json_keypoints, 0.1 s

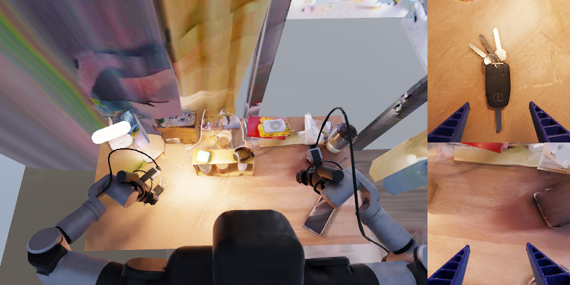R 375 -319 178, 49 9 -87, 18 -98 0, 65. L 336 320 67, 22 -21 -95, -69 -73 0, 70. Camera 67 40 1239, 39 1 -92, -2 -100 -2
{"right": {"points": [315.6, -329.3, 282.0, 367.3, -276.8, 178.1, 382.4, -360.8, 178.2]}, "left": {"points": [309.6, 346.2, 181.3, 305.3, 287.9, 67.4, 366.9, 353.0, 67.0]}}

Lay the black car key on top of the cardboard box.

{"right": {"points": [315.7, -329.4, 281.9, 367.4, -276.8, 178.1, 382.5, -360.7, 178.1]}, "left": {"points": [314.3, 344.8, 163.3, 309.9, 286.4, 49.3, 371.5, 351.8, 48.9]}}
